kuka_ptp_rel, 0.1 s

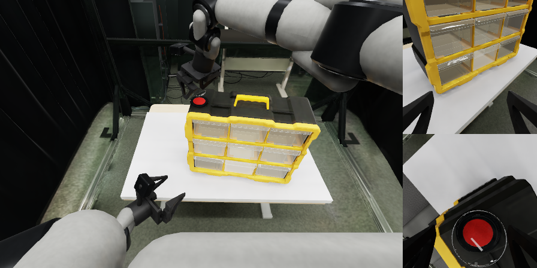R joints -79 -6 -59 -46 54 69 -26, 589 79 357, 15 25 -96, 77 -64 -5, 75. L joints 37 83 -12 -131 32 -30 -4, 356 140 180, 70 -70 -17, -71 -71 1, 78. Torso joints 627. Camera 64 58 704, 70 0 -72, 0 -100 0

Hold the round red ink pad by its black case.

R: PTP_REL {A1 -0.93, A2 1.25, A3 0.09, A4 -1.82, A5 1.86, A6 1.05, A7 0.87}
R: GRIP(76.0)
L: GRIP(79.0)
